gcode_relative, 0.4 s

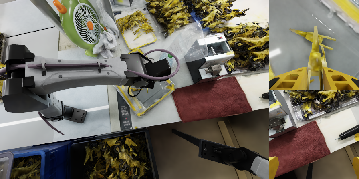R 280 -443 303, 47 -1 -88, 0 -100 1, 94. L 259 26 61, 34 -4 -94, 0 -100 4, 18. Camera 78 2 540, 24 13 -96, 23 -97 -7

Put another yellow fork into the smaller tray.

T1 G91 G1 X0.0 Y0.0 Z0.0 A0.0 B0.0 C0.0 S94.0
T2 G91 G1 X55.3 Y17.0 Z3.8 A-0.1 B-3.1 C-3.7 S0.0
